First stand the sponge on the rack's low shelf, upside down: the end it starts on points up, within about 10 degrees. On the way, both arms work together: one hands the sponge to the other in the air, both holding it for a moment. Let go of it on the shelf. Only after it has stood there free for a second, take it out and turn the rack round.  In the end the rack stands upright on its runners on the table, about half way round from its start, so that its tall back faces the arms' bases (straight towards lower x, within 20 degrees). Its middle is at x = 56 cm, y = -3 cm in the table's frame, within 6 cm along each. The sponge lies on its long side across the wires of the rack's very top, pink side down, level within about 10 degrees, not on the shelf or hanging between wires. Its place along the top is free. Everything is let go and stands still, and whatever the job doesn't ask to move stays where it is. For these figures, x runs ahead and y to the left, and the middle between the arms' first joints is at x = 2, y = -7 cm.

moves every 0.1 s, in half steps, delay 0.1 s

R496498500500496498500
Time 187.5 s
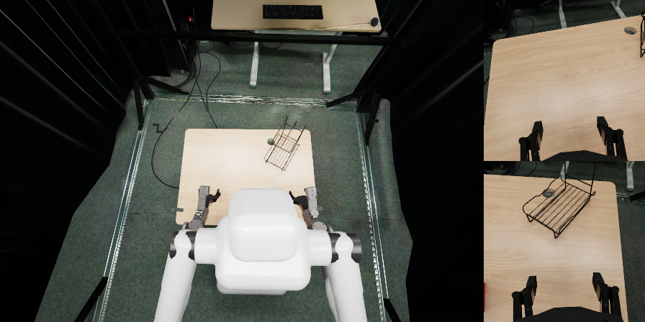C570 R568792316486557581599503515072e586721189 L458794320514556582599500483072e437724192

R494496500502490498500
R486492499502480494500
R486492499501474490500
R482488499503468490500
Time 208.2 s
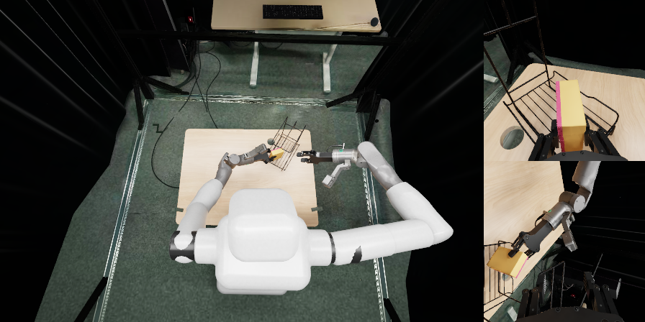C570 R563751344416551518451414516050e640688262 L544809372589535530532500405029e454747288

L504502498
L504500498498500500540
L504500498498500500540
L506498498500500500530
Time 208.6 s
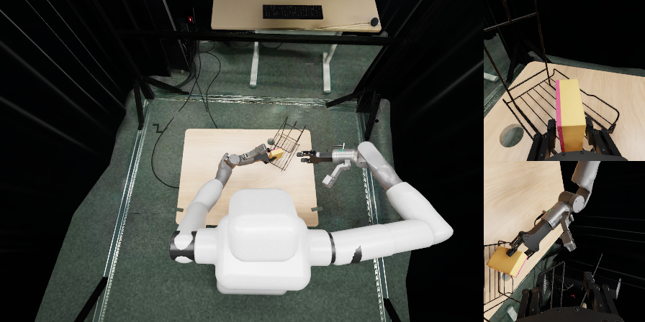C570 R563751344416551518451414516050e640688262 L544810372588536530532500405048e455747288

L506498498500500500511
L504498496
hold
hold
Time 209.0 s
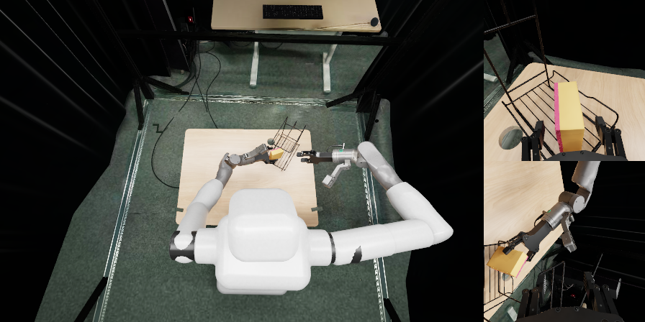C570 R563751344416551518451414516050e640688262 L545809372589535530532500405068e455747288

hold
hold
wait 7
L500500500500500500460
L500500500500500500460
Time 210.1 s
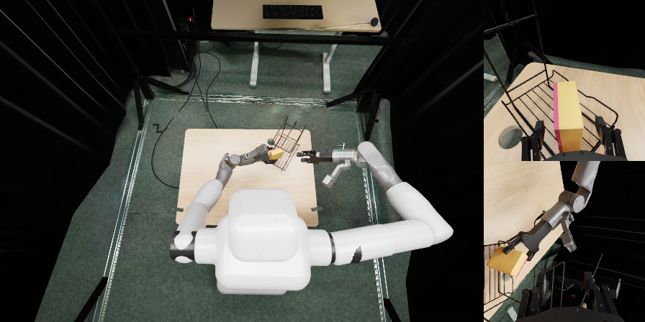C570 R563751344416551518451414516050e640688262 L545810372588536530532500405062e454747287

L500500500500500500464
L500500500500500500483
L500500500500500500491
L500500500500500500491
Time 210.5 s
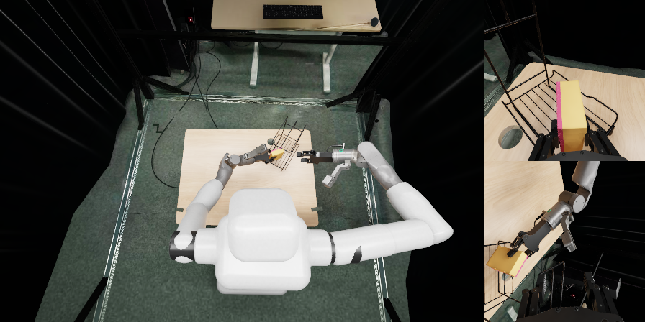C570 R563751344416551518451414516050e640688262 L545810372588536530532500405029e454747287

L500500500500500500491
L500492500
L500482500
L494464498
L488450499
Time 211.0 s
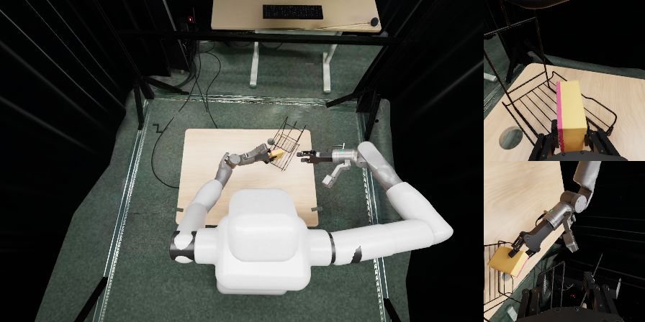C570 R563751344416551518451414516050e640688262 L545807371588536530532500405028e452748286

L466452492
L447460483
L457480486
L457486484
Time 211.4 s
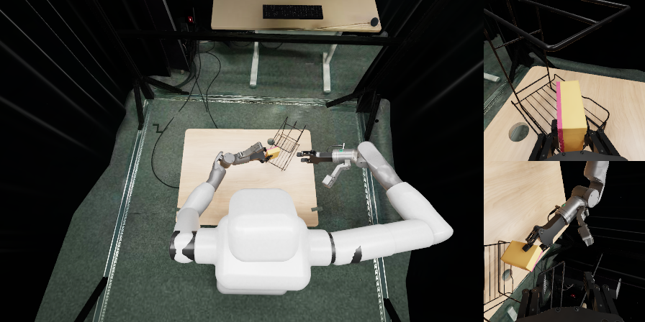C570 R563751344416551518451414516050e640688262 L537799369588536530532500405028e443749281

L445488479500500496490
L431494479
L437486475496494492490
L441476473491490486490
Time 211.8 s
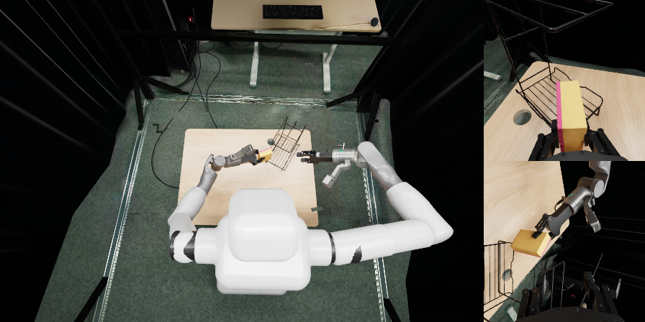C570 R563751344416551518451414516050e640688262 L526797365589534531533498406028e434749275

L463488482494494490490
L475480485491490486490
L477464481485484477490
L469466476483480475490
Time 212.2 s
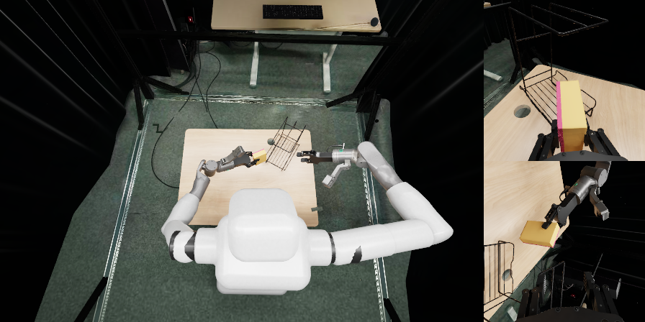C570 R563751344416551518451414516050e640688262 L519792361590527535539488409028e429750267

L471466475483480473490
L473464475483480473490
L471464477481480473490
L471464475481480473490
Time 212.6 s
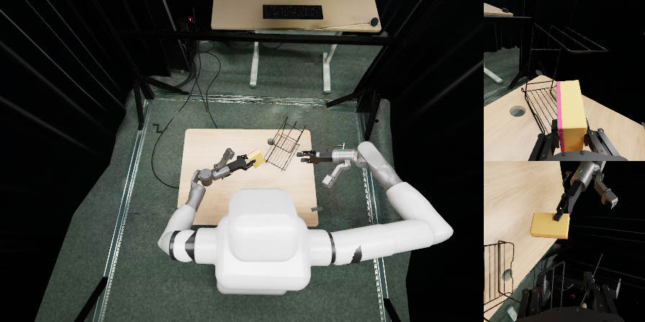C570 R563751344416551518451414516050e640688262 L513784357588514545547467418028e426751254

L471464475483478473490
L473464475483480473490
L475464475483480473490
R498500506498498496488 L477466479483480473490
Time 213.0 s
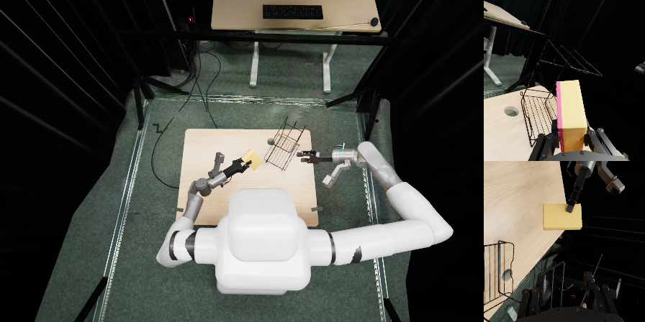C570 R563751344416551518451414516050e640688262 L507777352582504557550447431028e427750241

R497500510494496492488 L479470479481480473490
R491498520487494487492 L481474483481478473490
R489498529483492483500 L483476485483478473490
R484494537481490479500 L483478487483480471490
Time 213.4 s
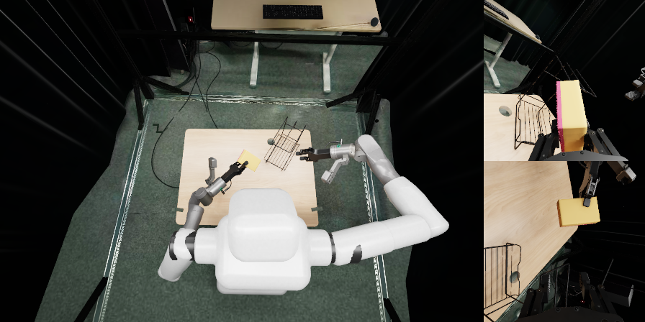C570 R562751346420558511444420521039e638689268 L503771348573498568547429447028e430749229

R484496541477488475500e463480594 L483478487483480471490
R484498545477490473500e453470599 L483480489483480473490
R488504547480494469500 L485480487483480473490
R490512549482500469500 L483478487483478473490
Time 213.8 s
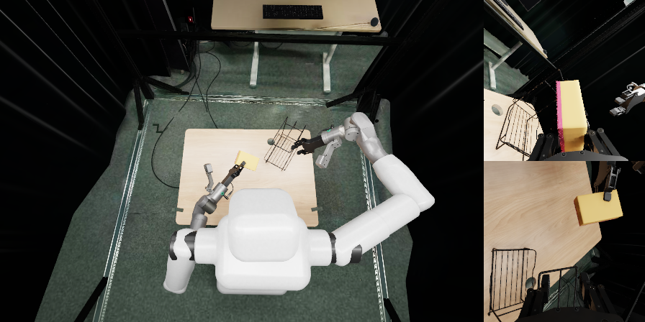C570 R559751354431572494430435530039e631686286 L499766346561493579537415464028e437747219

R491518551484504469500 L483478487481478473490
R491526551484508467500 L483478489483480471490
R491528551486510465500 L483478489483480471490
R492528548488510467500 L483482489483480475490
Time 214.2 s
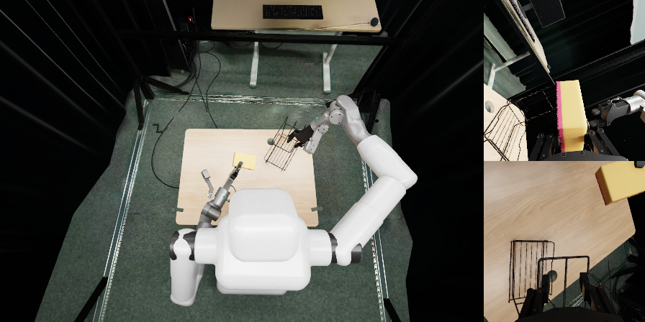C570 R556755364449585487418458539039e618682301 L496762343548494588523405481028e445744210

R492524540491508472500 L485482489487482479490e509480472
R496520532491506478500 L490486491489486483490e493484482
R497516526493506482500e440482533 L497490490491492486490
R499516522495506484500e445478527 L496490494493492488490
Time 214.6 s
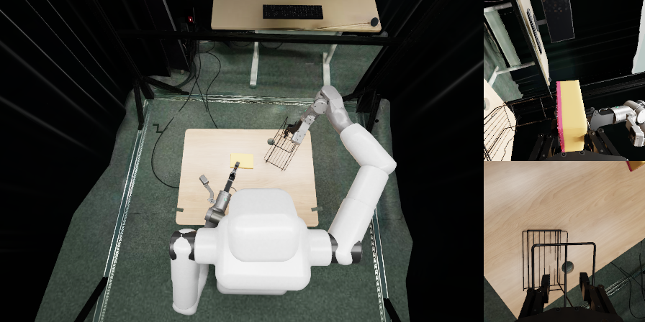C570 R554760371464592482415476546039e605680311 L493759341536497593511401492028e448741204

R507512520497504484500 L494492496494492490490
R505510514497504490500 L496492498496494492490e482496499
R501510512496504492500 L496494498496496492490e474498501
R502508506496502494500e467490512 L502496498
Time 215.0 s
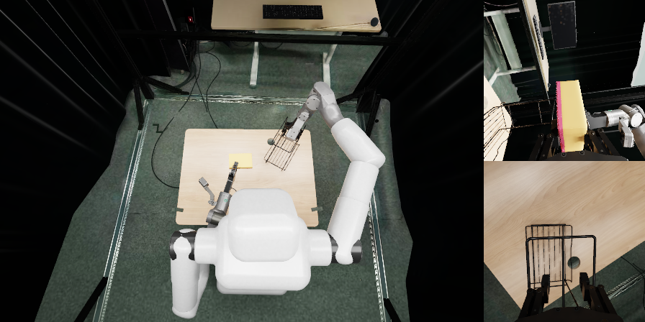C570 R554762375472594481414484549039e596678315 L492758341532499595504400497028e448739203

R500508508498502494500e466486510 L500494498498496496490
R511506513499502488500 L498496498496494494490
R503506510497502490500 L498494498496496492490e488498501
R500506504 L498496498e482500503
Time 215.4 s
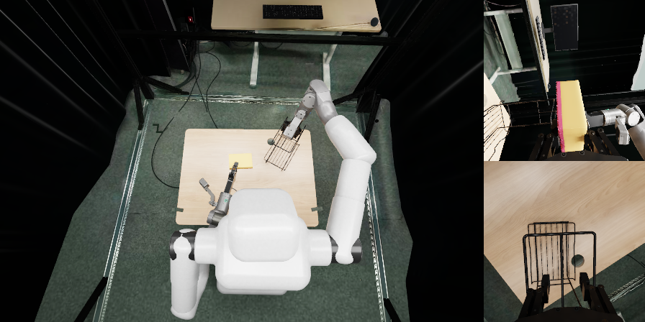C570 R554763376476595479414489551039e590678317 L492757340529500596501400500028e447739202

R502506502
R504504500
R504502498
R504502498
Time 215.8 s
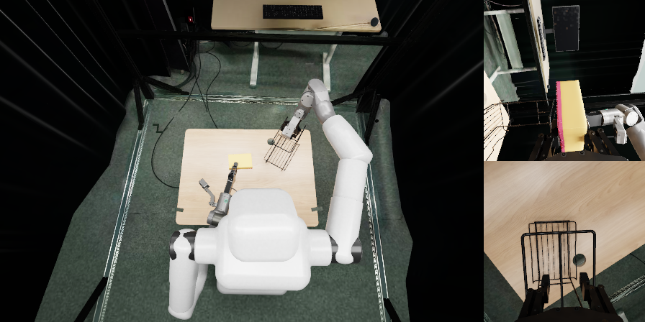C570 R553763377477595479415491551039e588679318 L492757340529500596500400500028e445738202

R504502500
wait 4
R500506500
R500512500
R500522500
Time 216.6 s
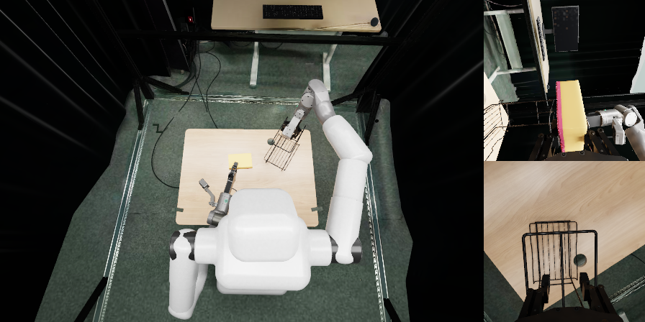C570 R554764377477595479415491551039e588679318 L492757340529500596500400500028e445738202

R500530500
R500536500
R500536500500500502500
R498526498e494506502
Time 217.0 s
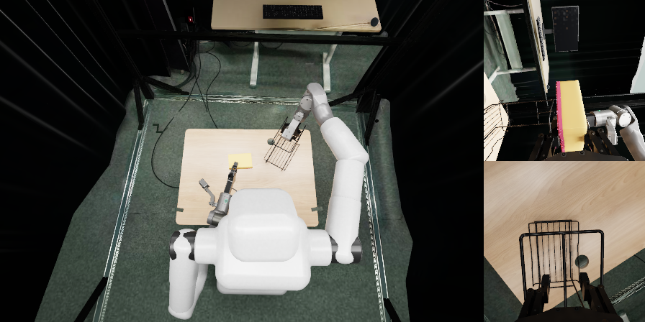C570 R554770377477595479415490551039e586682319 L492757340529500596500400500028e445738202

R500518498e494500502
R500508502502500498461
R498500502502500500461
R498498500500500500475
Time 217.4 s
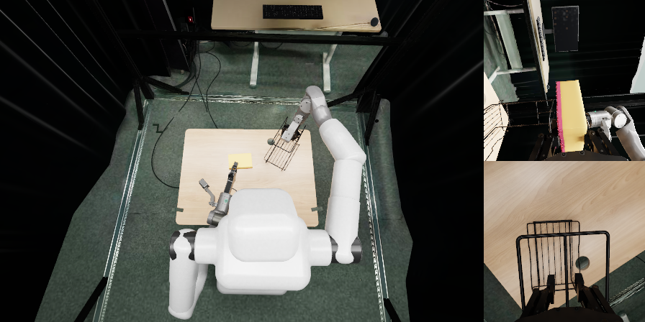C570 R554773377476595479415490552016e585683319 L492757340529500596500400500028e445738202

R500498502500500500494
hold
hold
hold
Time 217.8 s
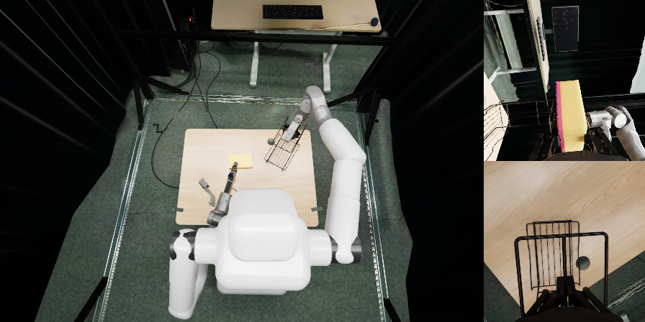C570 R554773377476595479415490552004e586683319 L492757340529500596500400500028e445738202

R498494500
R498488500
R496484502500508500497
R494482504500514500497
R488482507500518500497
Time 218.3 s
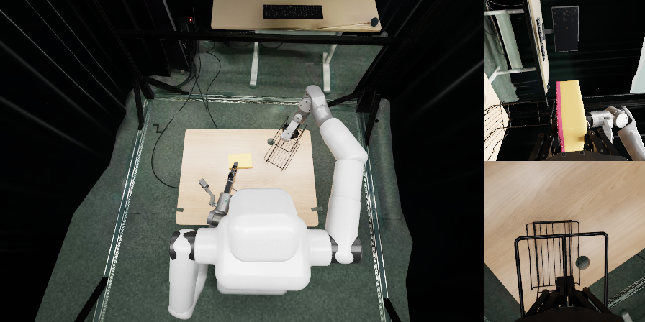C570 R553772377476595480417491555004e586682319 L492757340529500596500400500028e445738202

R482482509502524500497
R476486509502532502497
R476492507500536502497
R476496507500538500497
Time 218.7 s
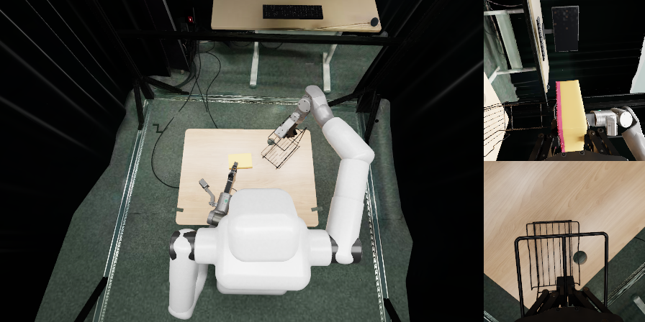C570 R549769378472595486430490571004e589678318 L492757340529500596500400500028e445738202

R476498507500538500497
R476496507500536500497
R476496507500536500497
R474496509500538500497e516498493
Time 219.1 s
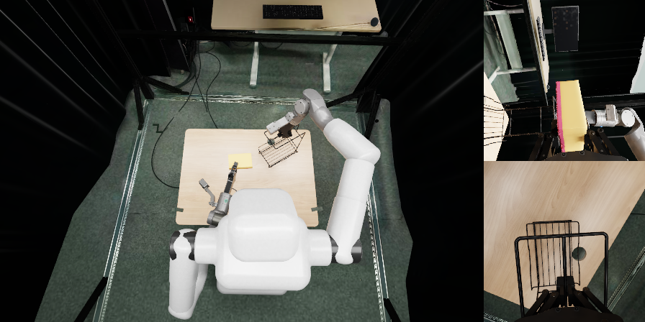C570 R544769380470595494453490588004e592675317 L492757340529500596500400500028e445738202

R474496509500538502497e516500495
R470496508500538504497
R472496505500536500497
R474494507500536500497
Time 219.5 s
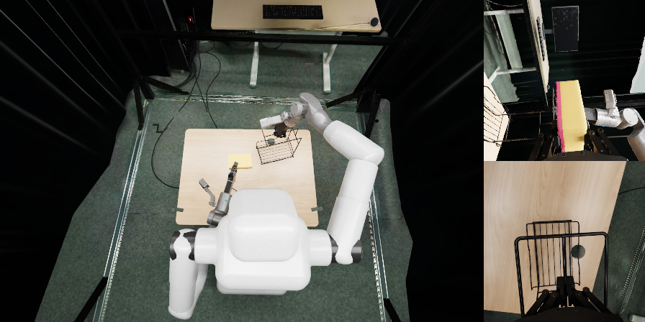C570 R539769382469595503480490598004e594674316 L492757340529500596500400500028e445738202

R472496507500536502497
R472496507500538502497
R472496507500538500497
R472498505500536500497
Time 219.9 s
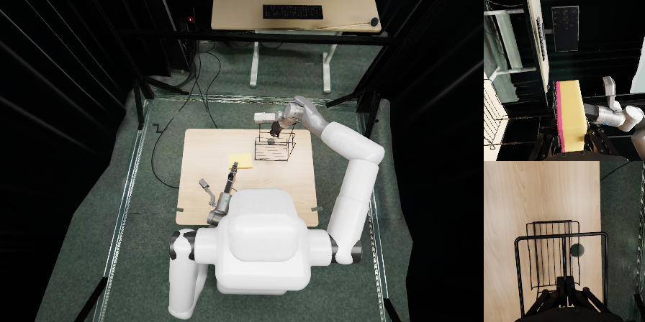C570 R534769384472595512509490599004e594674316 L492757340529500596500400500028e445738202

R470498506500536502497e502526502
R468498506500536502497e500534502
R468500506498538504497
R468500504498536502497
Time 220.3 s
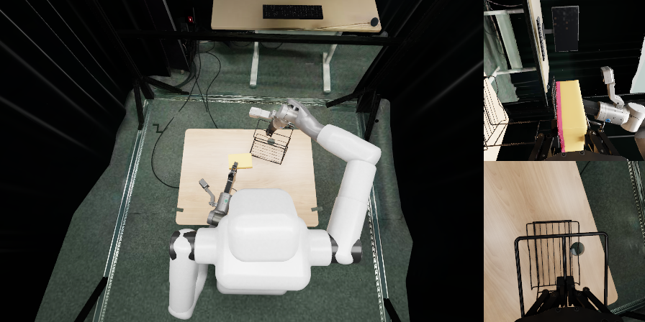C570 R529769387476595520537489592004e594679316 L492757340529500596500400500029e445738202

R468500504500536502497
R466498506500536502497
R466500504498536502497
R466500506500538502497e470532508
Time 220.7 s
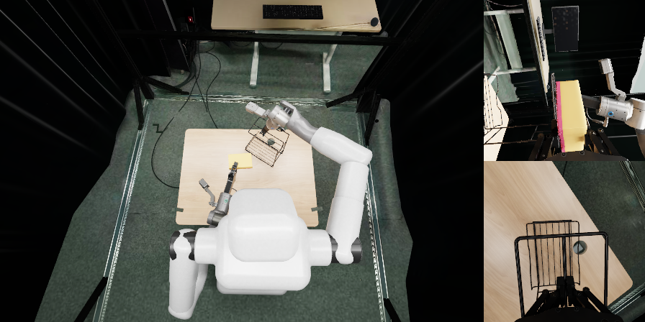C570 R524769388483595526561489579004e591686317 L492757340529500596500400500029e445738202

R468500506500538502497e468524506
R472498507500536500497
R472500507498536502497
R470500508500538502497
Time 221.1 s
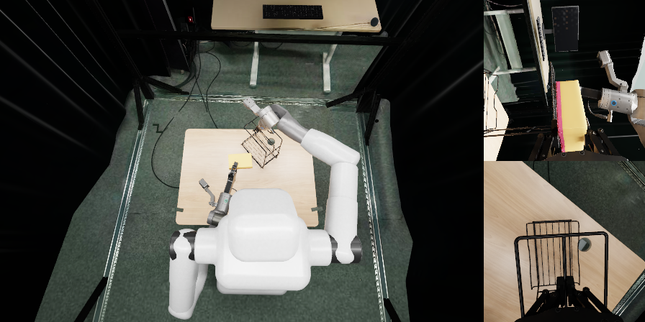C570 R519769390491595530581489558004e584692318 L492757340529500596500400500029e445738202

R470498510502538502497e454492508
R472500509500536500497e450494507
R479498513502536498497
R484498507500522500497
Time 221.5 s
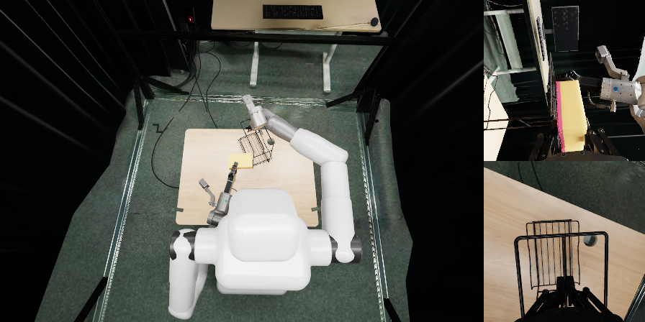C570 R514769391499595531594490533004e575693320 L492757340529500596500400500029e445738202

R484504501500516500497
R490508506500520500497
R486508503500516502497
R492508502500510502497e482526495
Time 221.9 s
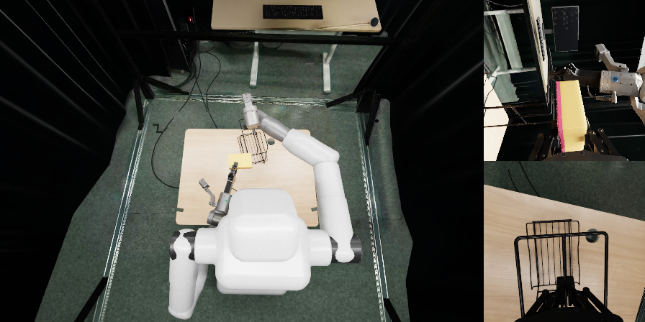C570 R511770392504595531597490520004e568694320 L492757340529500596500400500029e445738202

R494510502500508500497e484528495
R490514499498508502497
R492512498
R500510502
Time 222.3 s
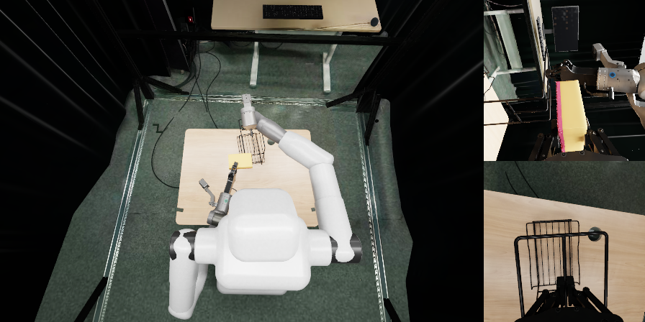C570 R510772392505595531598490515004e565698319 L492757340529500596500400500029e445738202

R500508500
hold
hold
hold
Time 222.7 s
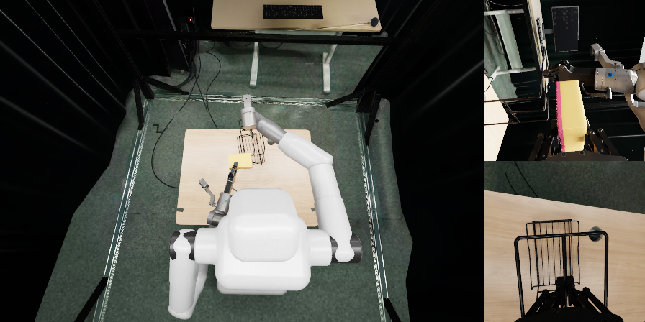C570 R510773393505595531599490514004e565698319 L492757340529500596500400500029e445738202

hold
R500498500500502500535
R500498500500502500535
R498492498500500500527 L507500512500498500490
R500484498500500500508 L515500523500496500490
R506472498 L530502541500492500490e516536541
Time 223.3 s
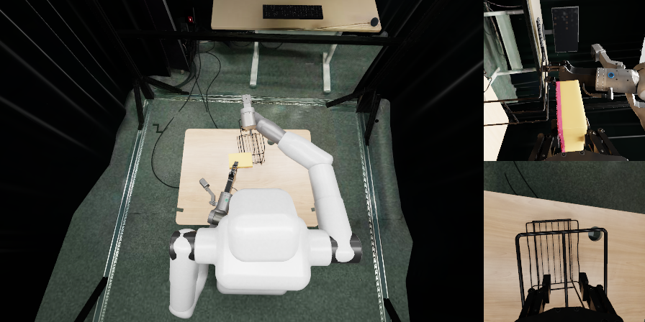C570 R509772392506595531599490514037e565698319 L493757341528500596500400500029e446740204

R514464497 L541502554500492500490e521544555
R510470499502500502500e522502501 L538498542502496500490
R522476501504500504500e538506498 L530500547502494498490
R536480496502500506500 L533506556500494498490e519536563
